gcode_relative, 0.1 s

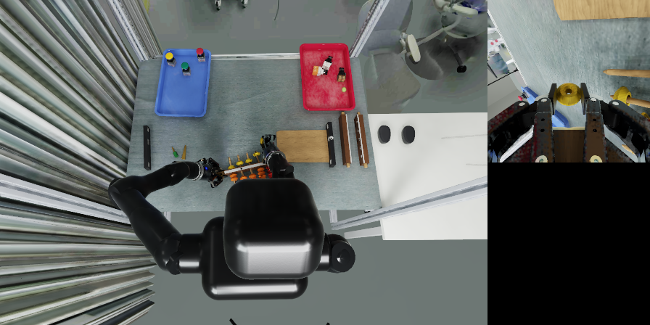R 468 -53 79, 72 22 -66, -69 18 -70, 33. L 334 126 16, 14 -60 -79, 97 24 0, 21. Camera 8 14 1247, 30 2 -96, 1 -100 -2

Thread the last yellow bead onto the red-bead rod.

T1 G91 G1 X0.5 Y-0.1 Z0.4 A8.6 B3.3 C-8.6 S0.0
T2 G91 G1 X0.0 Y0.0 Z0.0 A0.0 B0.0 C0.0 S0.0
